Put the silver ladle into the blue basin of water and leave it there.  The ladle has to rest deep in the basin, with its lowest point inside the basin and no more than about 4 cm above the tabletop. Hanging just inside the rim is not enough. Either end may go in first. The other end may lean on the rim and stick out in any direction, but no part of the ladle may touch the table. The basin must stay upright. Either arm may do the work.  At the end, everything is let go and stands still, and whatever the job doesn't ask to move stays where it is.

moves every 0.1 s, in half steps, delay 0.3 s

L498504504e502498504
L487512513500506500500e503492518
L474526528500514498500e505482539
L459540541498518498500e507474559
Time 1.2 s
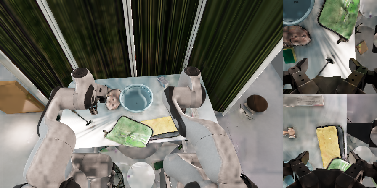C558 R553727363500600498501498400085e555641246 L431726366499600502497502400085e429642247

L446552548498522496500e506472575
L434560549498526498500e503472585
L422570546500528498500e499476590
L414576541500528498500e494480596
L409582535500528498500e488486599
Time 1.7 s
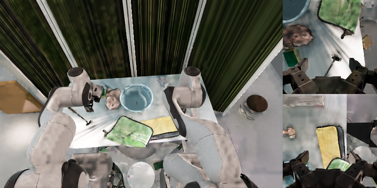C558 R553727363500600498501498400085e555641246 L423733373501600501484502401085e430638256

L406586524500528500500e480494599
L409584515500528500500e476500592
L413580505500526502500e475504582
L420570498500522502500e474508572
L434560495500518502500e475510558
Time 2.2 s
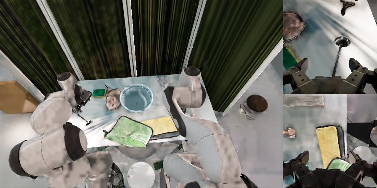C558 R553727363500600498501498400085e555641246 L398756382502600500456501410085e427633283

L452544492500514502500e481508541
L474524498500508502500e490506523
L492508499e497502508
hold
hold
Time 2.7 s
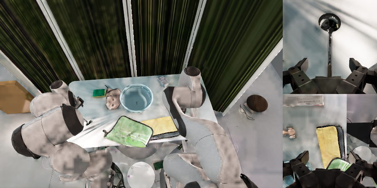C558 R553727363500600498501498400085e555641246 L381772380500600500442500419085e421635298

hold
hold
L491524507500500500460
L483548511500500500460
L479566514500500498460
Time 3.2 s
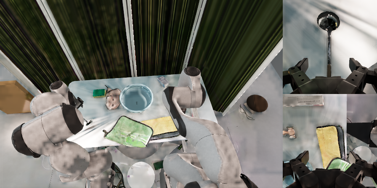C558 R553727363500600498501498400085e555641246 L381772380500600500441500419085e421635299

L481564514500500498469
L487556513502500500479
L491560509502500500489
L496558506
L496548506
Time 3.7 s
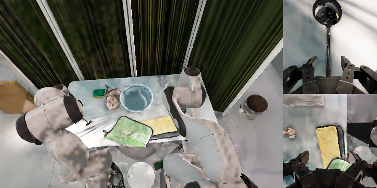C558 R553727363500600498501498400085e555641246 L377785382500600499441500419046e417640312

L498532506
L500526502
L498516500
L498508502
L500502502500502500460
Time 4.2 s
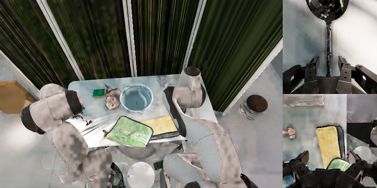C558 R553727363500600498501498400085e555641246 L376797383500600500441500419040e413645322

L502502502500500500460
L500502500500500500464
L500502500500500500474
L500502500500500500484
L500502500500500500490
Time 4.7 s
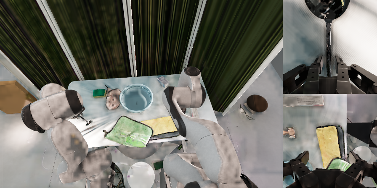C558 R553727363500600498501498400085e555641246 L376798383500600500441500419021e413646323

L500476500500500500490
L500450500500500500490
L506410500
L510394501
L522394506
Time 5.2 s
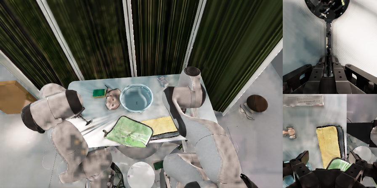C558 R553727363500600498501498400085e555641246 L376798383500600500441500419010e413646323

L527402510
L520446506
L504484500
L496510496
L498504500
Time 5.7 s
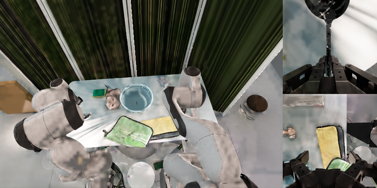C558 R553727363500600498501498400085e555641246 L380771386500600501441501420010e420637304

L500494500
L500496498
hold
hold
hold
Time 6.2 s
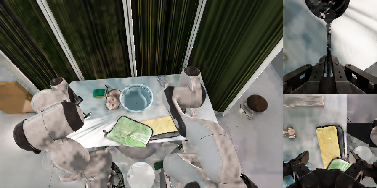C558 R553727363500600498501498400085e555641246 L380771386500600500441500419010e420636302

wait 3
L504500504e500500502
L511498513502508500490e502500504
L526498528504516502490e504502506
L541496541506522502490e507502509
L554496551508528501490e507502513
L566496557510534501490e507504515
L579494565512538501490e509504515
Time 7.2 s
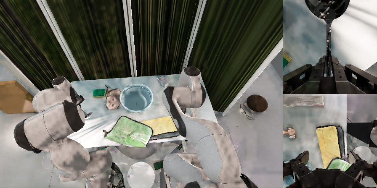C558 R553727363500600498501498400085e555641246 L384770389499600502434501425010e421636303

L593492568514542501490e509504515
L603488569516544499490e509504513
L613484565516546499490e507504513
L624482560518548499490e507504511
L634476557520550500490e507502511
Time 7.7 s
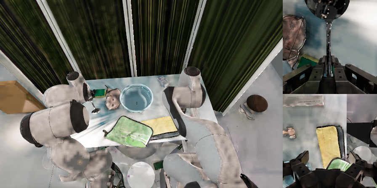C558 R553727363500600498501498400085e555641246 L404768405500599513412506453010e425637306

L636474549520550500490e505502508
L641470542520548500490e505502508
L642464536520548498490e505502506
L638460525522546498490e506502504
L633458517520542498490e504500502
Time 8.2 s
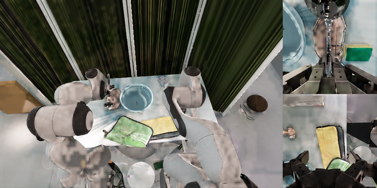C558 R553727363500600498501498400085e555641246 L439762419508595528400509500010e428637307

L626456510520538498490e504500500
L616456505518536497490e502500502
L600458500518530495490e500500500
L585462497514526495490e500500500
L569468496512520497490e500500500
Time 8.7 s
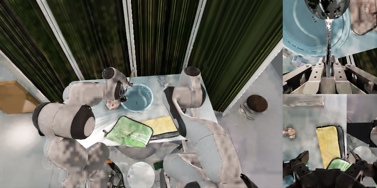C558 R553727363500600498501498400085e555641246 L474751424523589540409504541010e430637308

L550474496508514499490e500500500
L528484500506508498490e498500502
L510494503e496500504
hold
hold
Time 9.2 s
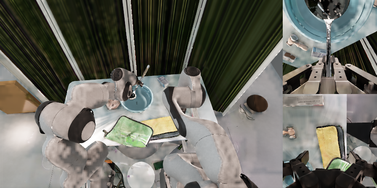C558 R553727363500600498501498400085e555641246 L493743423532584545419499559010e431637307

L502498502
hold
hold
hold
hold
hold
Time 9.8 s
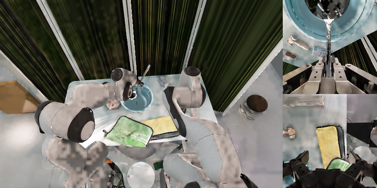C558 R553727363500600498501498400085e555641246 L493742423533583545419500559010e431637307

hold
L500528498
L500556498
L502576496
L500572502
L500564504
L502566500
L502566502
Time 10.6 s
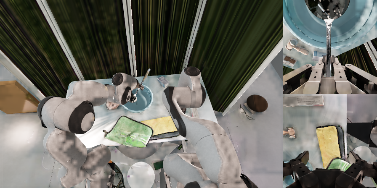C558 R553727363500600498501498400085e555641246 L493754422533583544420501559010e429641316

L498562504
L502536504
L502528502
L500526502
L500532500
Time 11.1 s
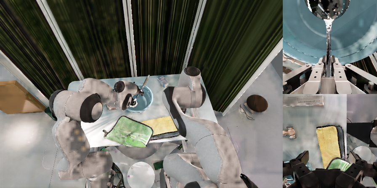C558 R553727363500600498501498400085e555641246 L493771422533583544419500559010e433647328

L502526502
L500510504
L502508502
L500510500
L500516500
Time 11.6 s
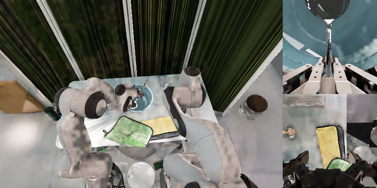C558 R553727363500600498501498400085e555641246 L493778422533583545419500559010e435651333

L502514502
L502512504
L502510502
L500504502
hold
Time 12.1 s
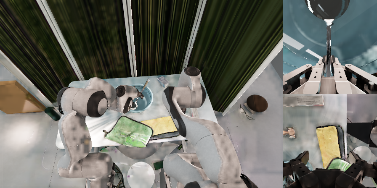C558 R553727363500600498501498400085e555641246 L493781422533583545419500559010e436653335

L502496500
hold
hold
L500498500500500500525
L500498500500500500525
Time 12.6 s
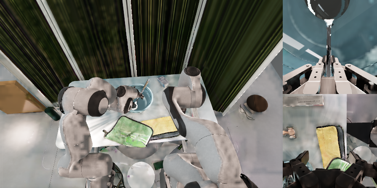C558 R553727363500600498501498400085e555641246 L493783422533583545419500559010e436654336

L500498500500500500524
L500498500500500500521
L493474489498500502511
L488450481496500502500
L486426481485500511540
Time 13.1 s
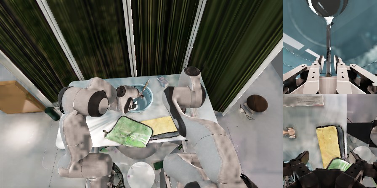C558 R553727363500600498501498400085e555641246 L493782423533583545419500559028e436652334

L489426487476500518540
L502422498472500520540e487464437
L506422500472500518537e488476455
L490430503472500520528
L498428500472500518518
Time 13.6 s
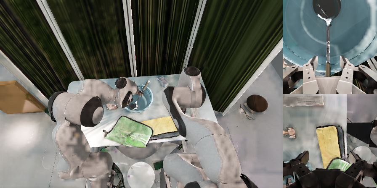C558 R553727363500600498501498400085e555641246 L491767419525590535419500559052e435643321

L510454497483502511509
L502486502
L496514502
L498510502
L504496504
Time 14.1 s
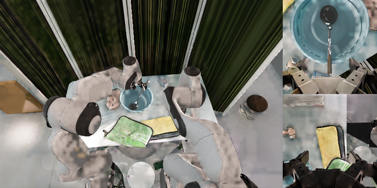C558 R553727363500600498501498400085e555641246 L491751418511598516419500559085e435640314

L502496502
hold
hold
hold
hold
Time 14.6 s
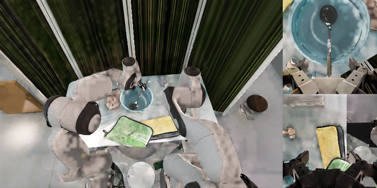C558 R553727363500600498501498400085e555641246 L491752419512598516420500560085e434640314

hold
hold
hold
hold
hold
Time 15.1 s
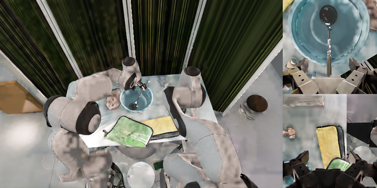C558 R553727363500600498501498400085e555641246 L491752419512598516420500560085e434640314

hold
hold
hold
hold
hold
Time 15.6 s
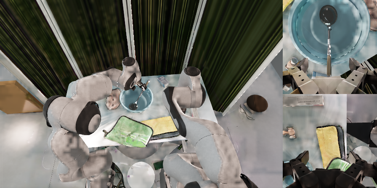C558 R553727363500600498501498400085e555641246 L491752419512598516420500560085e434640314

done
